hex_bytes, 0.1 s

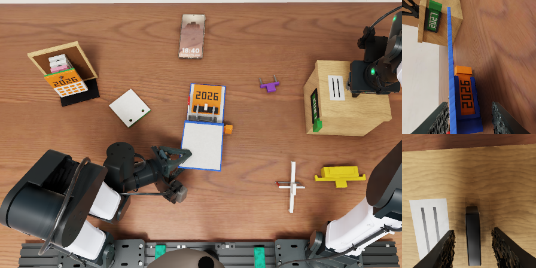R 377 725 383, 1 97 25, 100 0 -5, 34. L -39 807 222, 85 34 40, -16 90 -41, 36. Camera 883, 0 94 34, 100 0 0

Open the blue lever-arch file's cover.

800800800800800800A3E8008008008008008009C9
